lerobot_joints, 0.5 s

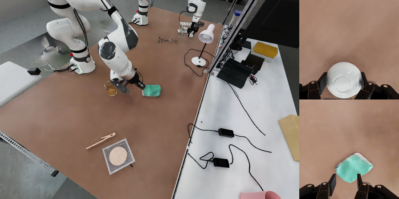R joints -28 13 9 -119 33 128 66, 580 -627 172, 17 42 -89, -95 30 -4, 44. L joints -11 39 10 -100 -9 138 48, 665 517 28, 0 0 -100, -69 -72 0, 67. Camera 825 -1092 760, -20 55 -81, 90 43 7
{"right_j1.pos": -27.7, "right_j2.pos": 13.1, "right_j3.pos": 8.6, "right_j4.pos": -119.1, "right_j5.pos": 33.0, "right_j6.pos": 128.3, "right_j7.pos": 66.4, "right_grip.pos": 49, "left_j1.pos": -11.2, "left_j2.pos": 38.9, "left_j3.pos": 10.2, "left_j4.pos": -100.0, "left_j5.pos": -9.4, "left_j6.pos": 138.2, "left_j7.pos": 47.7, "left_grip.pos": 75}

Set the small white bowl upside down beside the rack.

{"right_j1.pos": -29.1, "right_j2.pos": 17.6, "right_j3.pos": -0.1, "right_j4.pos": -111.6, "right_j5.pos": 18.3, "right_j6.pos": 126.3, "right_j7.pos": 75.0, "right_grip.pos": 49, "left_j1.pos": -10.6, "left_j2.pos": 41.3, "left_j3.pos": 9.7, "left_j4.pos": -99.4, "left_j5.pos": -9.5, "left_j6.pos": 140.1, "left_j7.pos": 48.0, "left_grip.pos": 30}
